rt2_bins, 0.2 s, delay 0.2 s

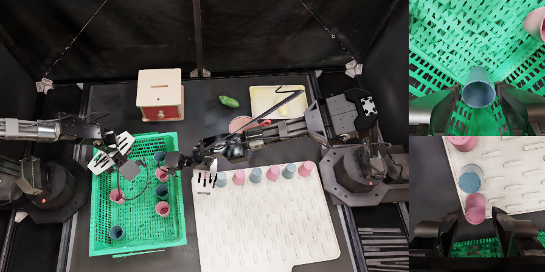R 2 -2 61, 2 5 -100, -99 11 -1, 45. L 72 271 48, 5 4 -100, -70 71 -1, 42. Camera -305 1 968, 45 0 -90, -5 -100 -2

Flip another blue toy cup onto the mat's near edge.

0 128 125 153 156 130 121 30 128 128 140 111 124 129 104
